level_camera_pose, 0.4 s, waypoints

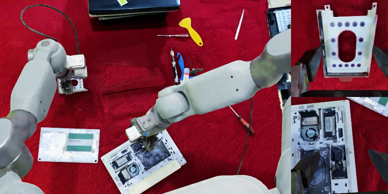R -35 1243 117, -38 89 -26, -50 4 86, 76. L -277 1306 341, 1 100 0, 12 0 -99, 70. Camera 1329, 0 98 21, 100 0 0
R491811279462589474450504586076 L431827335501600500512500401070

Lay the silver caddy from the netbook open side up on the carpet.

R492815279464591477448501585075 L431829335501600500512500401050
